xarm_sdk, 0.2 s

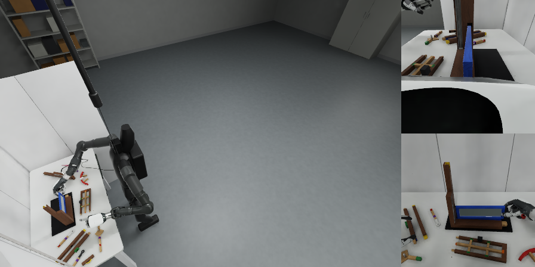R 568 -111 83, 3 96 -28, 100 -3 -1, 10, tips -57 137 171, -52 170 165, -41 122 106, -58 127 97, -85 124 93. L 404 264 170, 66 -61 -44, 69 26 67, 55, tips -5 114 189, -5 190 182, 5 124 115, 24 130 113, 45 130 116. Camera -29 1224 1692, -37 -59 -72, -84 53 0
right.set_servo_cartesian([568.2, -110.5, 83.4, -177.8, -73.7, 86.1])
right.set_gripper_position(91)
right.move_thumb(-56.9, 137.2, 170.5)
right.move_index(-52.0, 170.0, 164.6)
right.move_middle(-40.7, 121.9, 105.7)
right.move_ring(-58.5, 127.2, 97.2)
right.move_little(-85.2, 123.8, 92.6)
left.set_servo_cartesian([404.0, 264.2, 170.3, 123.2, 36.6, 68.6])
left.set_gripper_position(490)
left.move_thumb(-4.6, 114.3, 188.5)
left.move_index(-5.4, 189.6, 181.6)
left.move_middle(4.7, 123.7, 114.6)
left.move_ring(23.5, 129.6, 112.7)
left.move_little(44.6, 130.3, 116.5)

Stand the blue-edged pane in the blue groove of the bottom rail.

right.set_servo_cartesian([569.1, -107.3, 86.4, -179.2, -74.0, 87.6])
right.set_gripper_position(0)
right.move_thumb(-56.9, 137.0, 170.6)
right.move_index(-52.0, 169.9, 164.5)
left.set_gripper_position(466)
left.move_thumb(-4.6, 114.0, 188.6)
left.move_index(-5.4, 189.8, 181.6)
